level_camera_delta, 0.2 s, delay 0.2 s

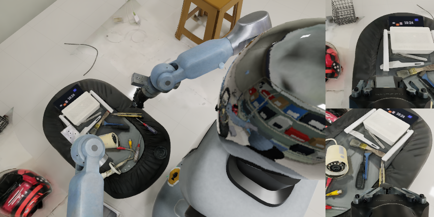R -146 946 462, -50 86 2, 4 0 100, 0. L -338 928 297, -39 84 37, 68 0 73, 40. Camera 1030, 0 90 43, 100 0 0

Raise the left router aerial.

R480525500501499500500 L489524519499500500498
